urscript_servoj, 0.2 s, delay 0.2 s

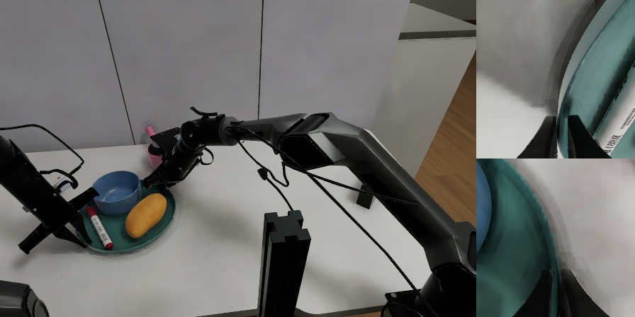R joints 45 150 -124 11 38 -3, 416 155 25, 25 47 -85, 67 -72 -20, 5. L joints 19 113 -52 -23 50 -6, 265 316 27, -12 -37 -92, 66 -72 20, 6. Camera -194 54 563, 79 -12 -61, -15 -99 0
servoj([0.7849, 2.6161, -2.1568, 0.1965, 0.6561, -0.0538]) # right
rq_move(243) # right
servoj([0.3401, 1.9773, -0.9097, -0.3959, 0.8751, -0.1091]) # left
rq_move(240) # left

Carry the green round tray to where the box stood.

servoj([0.7887, 2.6267, -2.1596, 0.1839, 0.6535, -0.0453]) # right
rq_move(187) # right
servoj([0.3455, 2.0052, -0.9048, -0.3886, 0.8592, -0.1090]) # left
rq_move(189) # left
